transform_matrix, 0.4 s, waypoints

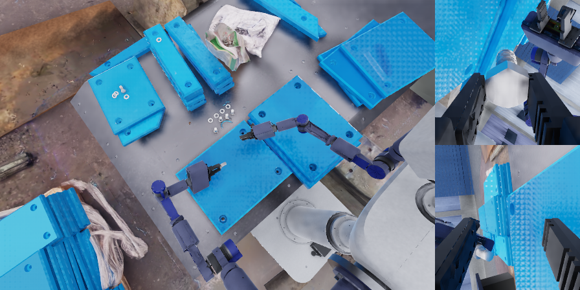R 461 0 167, 47 81 -35, -16 -31 -94, 36. L 436 194 172, -23 -94 -27, 43 -35 83, 22. Camera 326 287 1196, 18 -16 -97, -67 -74 -1
right matrix: 0.868 -0.165 0.468 0.461 -0.496 -0.306 0.812 0.000 0.010 -0.938 -0.348 0.167; gripper: 0.036
left matrix: 0.872 0.433 -0.227 0.436 -0.072 -0.345 -0.936 0.194 -0.484 0.833 -0.270 0.172; gripper: 0.022

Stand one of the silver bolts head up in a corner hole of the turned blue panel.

right matrix: 0.862 0.163 0.480 0.546 -0.212 -0.744 0.634 -0.044 0.460 -0.648 -0.607 0.148
left matrix: 0.934 0.229 -0.275 0.464 -0.032 -0.711 -0.702 0.247 -0.356 0.665 -0.657 0.159; gripper: 0.000
